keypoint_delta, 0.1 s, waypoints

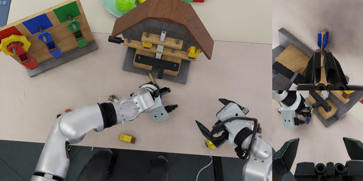R 196 677 106, -50 60 63, 74 -8 66, 82. L 61 804 206, 27 86 44, -86 42 -29, 6. Camera 820, 0 97 24, 100 0 0

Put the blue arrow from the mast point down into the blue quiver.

R500500500497500497503500503 L500501500505496503495500500
